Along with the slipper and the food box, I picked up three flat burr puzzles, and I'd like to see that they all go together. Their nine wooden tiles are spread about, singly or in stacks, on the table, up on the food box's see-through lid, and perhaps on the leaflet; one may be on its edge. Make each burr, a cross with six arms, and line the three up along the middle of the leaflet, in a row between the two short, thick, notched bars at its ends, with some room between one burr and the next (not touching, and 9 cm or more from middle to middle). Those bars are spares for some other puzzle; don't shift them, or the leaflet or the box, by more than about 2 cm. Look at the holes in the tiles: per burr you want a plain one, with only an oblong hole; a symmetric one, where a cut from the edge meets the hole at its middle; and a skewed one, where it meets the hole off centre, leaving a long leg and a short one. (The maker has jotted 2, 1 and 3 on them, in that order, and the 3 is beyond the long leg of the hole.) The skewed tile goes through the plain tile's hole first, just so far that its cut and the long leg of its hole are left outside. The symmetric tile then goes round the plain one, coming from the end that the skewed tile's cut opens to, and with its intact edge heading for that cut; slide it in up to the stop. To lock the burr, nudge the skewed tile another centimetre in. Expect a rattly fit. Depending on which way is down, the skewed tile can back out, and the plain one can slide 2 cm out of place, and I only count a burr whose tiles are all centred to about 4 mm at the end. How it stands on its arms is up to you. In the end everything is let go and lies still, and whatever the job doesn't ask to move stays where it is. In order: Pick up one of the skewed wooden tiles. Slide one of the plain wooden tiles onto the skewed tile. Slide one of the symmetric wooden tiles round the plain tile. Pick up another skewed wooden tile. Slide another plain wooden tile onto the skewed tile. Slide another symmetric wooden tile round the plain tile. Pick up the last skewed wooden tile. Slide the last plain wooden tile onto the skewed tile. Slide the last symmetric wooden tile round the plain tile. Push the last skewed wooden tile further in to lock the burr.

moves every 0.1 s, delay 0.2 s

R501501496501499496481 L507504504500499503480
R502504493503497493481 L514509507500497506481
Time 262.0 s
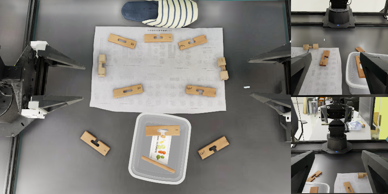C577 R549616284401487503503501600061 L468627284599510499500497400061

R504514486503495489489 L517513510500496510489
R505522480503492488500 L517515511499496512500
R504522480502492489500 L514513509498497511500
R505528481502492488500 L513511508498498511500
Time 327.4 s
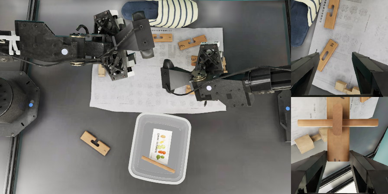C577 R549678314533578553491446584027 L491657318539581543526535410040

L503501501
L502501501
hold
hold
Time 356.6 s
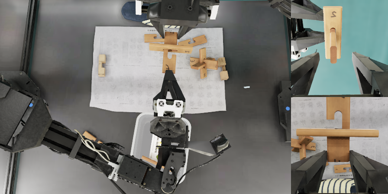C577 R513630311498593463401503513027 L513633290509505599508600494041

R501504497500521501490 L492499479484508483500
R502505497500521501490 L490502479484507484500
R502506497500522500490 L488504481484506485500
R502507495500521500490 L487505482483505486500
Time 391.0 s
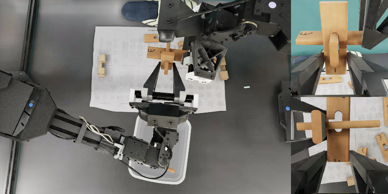C577 R521640304464593504513501599027 L512644302509499600600496491027

R500499498 L502500503
L502500504
L502499503
L503500501500500500490
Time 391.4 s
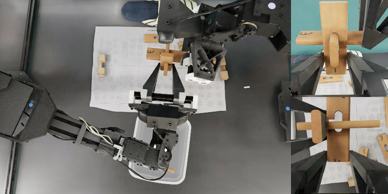C577 R520640303463593503512501599027 L512644301508500600600496492027

L503500498
L504500494
L505499492
L505500490
L506500489503501500490
R500499502 L506501490503502500490
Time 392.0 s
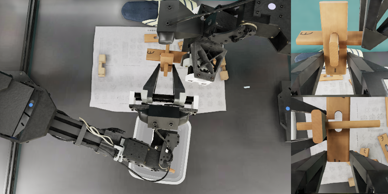C577 R520640302463593503512502599027 L512644300507501600600496493027

R499499503 L506501492503503501490
R500500504 L507501495502503501490
R500500504 L507501496502503501490
R500500504 L507500498503503500490
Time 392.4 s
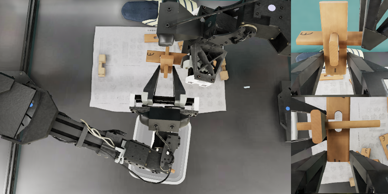C577 R520640302464593502511502599027 L512644299506501600600496494027

R500500504 L507500501503502500490
R500499504 L507500502502502500490
R500499504 L508499505502503500490
R499499504 L508500508502502500490
R499499503 L507499507503502500490
R498499501 L500500500500500500490
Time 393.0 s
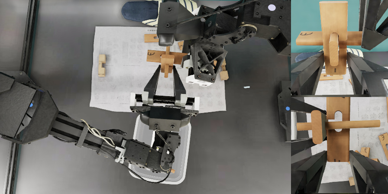C577 R521640302464593503512501599027 L512644300507501600600496493027

L500500500
R498499501
R498499501
hold
hold
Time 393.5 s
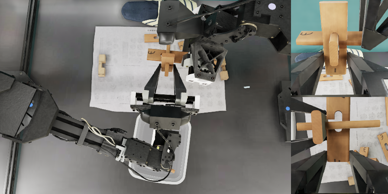C577 R521640303464593503512501599027 L512644300506501600600496494027

hold
R498499500 L502501498
L503502495501501500490
L504503493
L506504491502502501490
L507505489503503501490
L508506488503504501490
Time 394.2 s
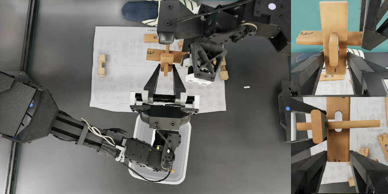C577 R520640303463593503512502599027 L512644300505501600600496495027

L508505489502504501490
R500500502 L507505489502504501490
R500499502 L508505491502503501490
R500500502 L508505492501503501490
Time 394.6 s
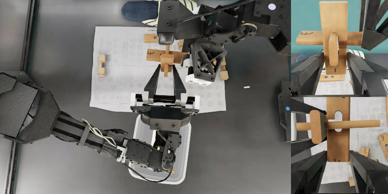C577 R520640302464593503512502599027 L512644300505500600600496495027

L509505496501504501490
R500500502 L509505499501504501490
R499500502 L509505499502504501490
L509504501502504501490
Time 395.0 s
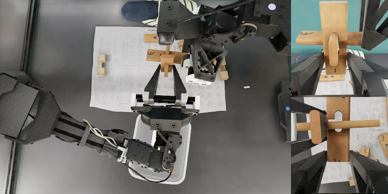C577 R521640302464593503512502599027 L512644300505500600600496495027

L509504503502504501490
R498499501 L509504503502504502490
L509504504501504502490
R498499500 L509505504501504502490
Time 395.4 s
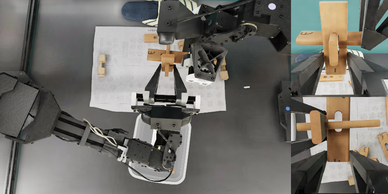C577 R521640303464593503512501599027 L512644301505500600600496495027

R497498499 L500500500500500500490
R497498498 L500500500
R497499498
R498499498 L502501500
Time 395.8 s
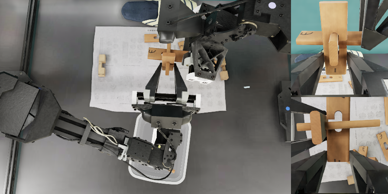C577 R521640303465593504513501599027 L513644301505500600600496495027

R498499498 L502501500
R498499498 L500502498500502501490
R498499498 L497503495501503502490
R499499498 L497503493501503502490
L498502491501504501490
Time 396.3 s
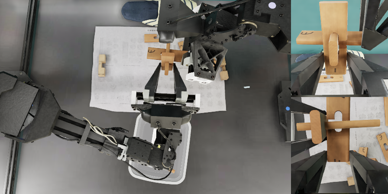C577 R521640303464593503513501599027 L512644301505500600600496495027

L499501490501504500490
R501500503 L500501490501504500490
R501500504 L501501488501503501490
R501499504 L501500488
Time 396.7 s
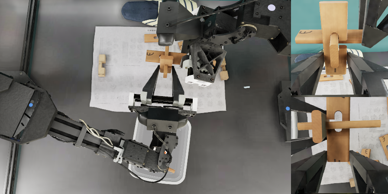C577 R520640302463593502511502599027 L512645300509500600600497491027

R501499504 L501500486
R501500503 L501500487
R501499503 L502501488
R500500502 L502502489
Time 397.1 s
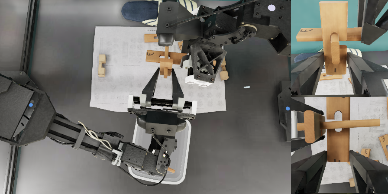C577 R520640302463593503511502599027 L511644298509499600599497490027

R501501502 L503503490
L504504491
L505504492
R501500502 L505504493
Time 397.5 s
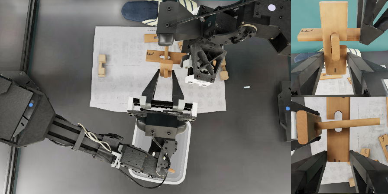C577 R520640302463593503511502599027 L511644297509500600599496491027

L505504493
R500501502 L505504493
L505504493
L504504493
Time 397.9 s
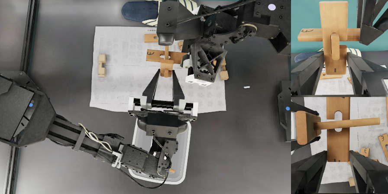C577 R520640302464593503512502599027 L512643297509500600600496491027

L504504493
L504504493
L503503493
L502503494
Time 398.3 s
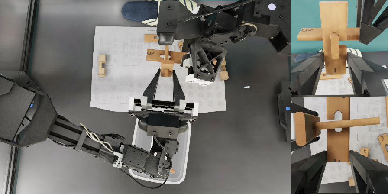C577 R520640302464593503512501599027 L512644297508499600600497492027

L502503494
L502502494
L502502494
L501502493
L500503492
L499503490
L499502489
L499502488
